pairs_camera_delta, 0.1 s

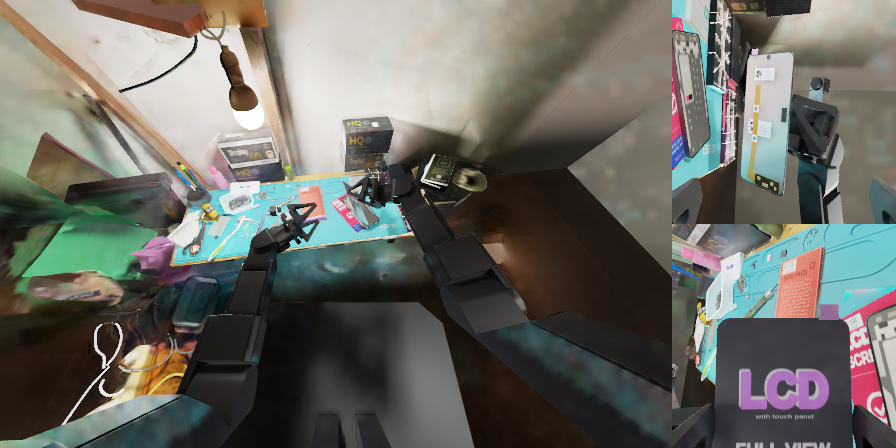R 67 -99 642, -81 -3 58, 56 20 80, 73. L -68 -29 583, 78 -54 31, -1 -51 -86, 91. Base. Camera 634, 0 -50 -87

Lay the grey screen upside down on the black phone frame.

R: position x=+9 y=+6 z=+0 rotation rx=+2.7 ry=+5.4 rz=-5.1 grip=-7 | L: position x=-1 y=-1 z=-1 rotation rx=+0.1 ry=+0.0 rz=-0.1 grip=+1
